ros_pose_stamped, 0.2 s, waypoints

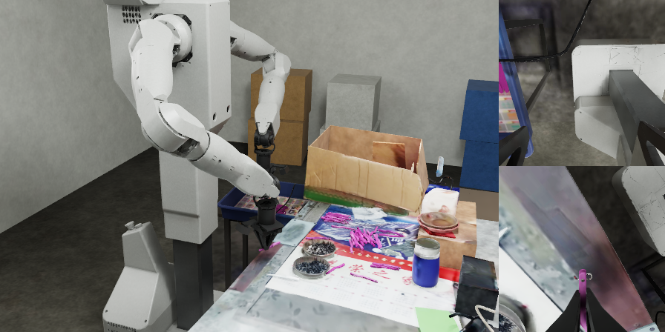R 389 -233 56, -2 0 -100, -81 58 1, 5. L 224 201 72, -2 0 -100, -1 -100 0, 89. Base. Camera 885 -1672 888, -34 88 -34, 93 36 0
right_pose: {position: {x: 0.3890, y: -0.2330, z: 0.0556}, orientation: {x: 0.456, y: -0.890, z: -0.003, w: 0.009}}
right_gripper: {position: 0.0050}
left_pose: {position: {x: 0.2239, y: 0.2006, z: 0.0721}, orientation: {x: -1.000, y: 0.003, z: 0.008, w: 0.000}}
left_gripper: {position: 0.0891}
base: {forward: 0.0000, left: 0.0000, turn_left: 0.000}

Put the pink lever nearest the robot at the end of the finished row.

right_pose: {position: {x: 0.4060, y: -0.2016, z: 0.0610}, orientation: {x: 0.421, y: -0.907, z: 0.000, w: 0.002}}
right_gripper: {position: 0.0000}
left_gripper: {position: 0.0890}
